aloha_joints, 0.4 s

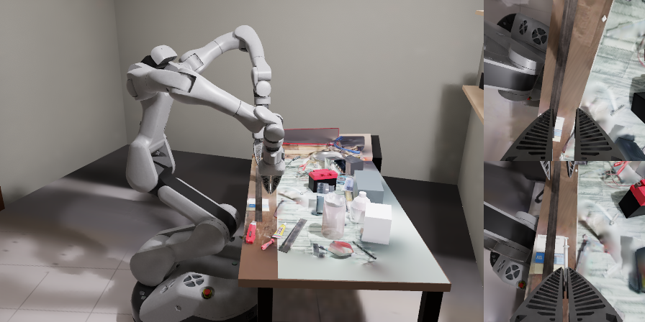R joints 36 -36 -134 -78 49 3 59, 519 -97 96, -14 39 -91, 94 34 1, 6. L joints -61 42 143 -122 74 -42 0, 428 112 123, 13 -23 -96, 88 48 0, 40. Camera 972 -1666 815, -32 88 -34, 94 34 0
[-1.068, 0.735, 2.497, -2.137, 1.297, -0.725, 0.007, 0.33, 0.634, -0.626, -2.335, -1.362, 0.861, 0.053, 1.028, 0.05]

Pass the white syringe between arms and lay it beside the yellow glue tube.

[-1.128, 0.807, 2.541, -2.201, 1.334, -0.744, 0.016, 0.40, 0.619, -0.724, -2.370, -1.303, 0.848, 0.099, 1.043, 0.00]
